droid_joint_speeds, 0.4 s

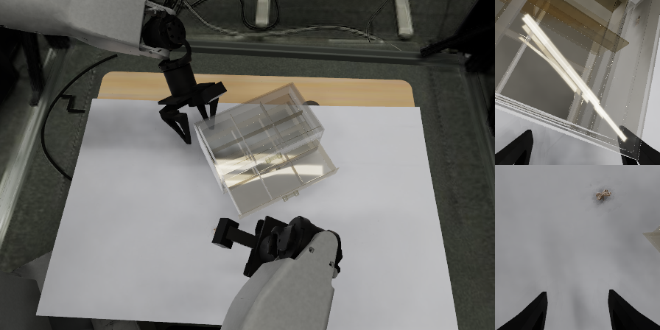R joints -40 -39 55 79 17 14 86, 569 -184 61, -23 25 -94, 74 67 0, 51. L joints 48 41 -73 -73 39 31 55, 595 110 51, -10 -67 -73, -89 -27 37, 71. Camera 508 -273 726, 19 35 -92, 86 -50 -2

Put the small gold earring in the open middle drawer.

[0.00, -0.04, 0.19, 0.43, 0.49, -0.16, -0.08, 0.42, 0.00, 0.00, 0.00, -0.01, 0.00, 0.02, -0.01, 0.21]
